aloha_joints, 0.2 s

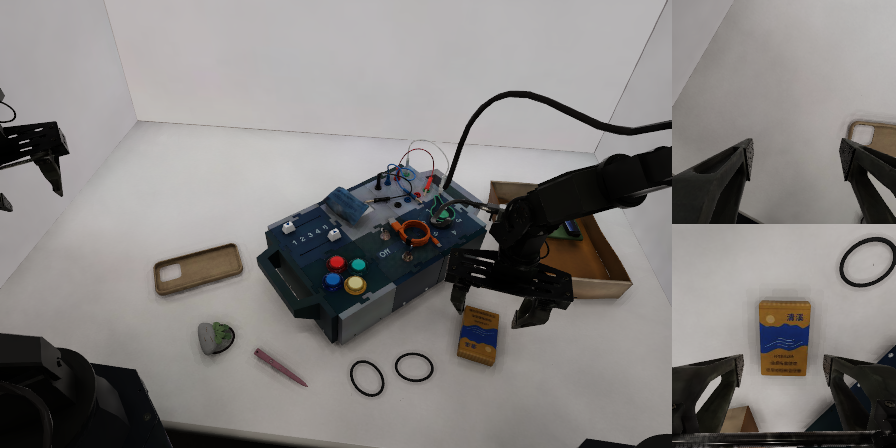R joints 23 7 48 -2 35 36, 249 -183 65, -1 -1 -100, 19 98 -1, 69. L joints 35 -6 36 -1 48 -2, 273 478 192, 16 11 -98, 57 -82 1, 59. Camera -95 -9 586, 68 10 -72, 14 -99 0
[0.618, -0.107, 0.622, -0.011, 0.845, -0.031, 0.84, 0.407, 0.121, 0.834, -0.041, 0.609, 0.627, 0.98]

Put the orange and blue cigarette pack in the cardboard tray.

[0.629, -0.068, 0.617, -0.023, 0.846, -0.013, 0.84, 0.407, 0.121, 0.834, -0.041, 0.609, 0.627, 1.00]
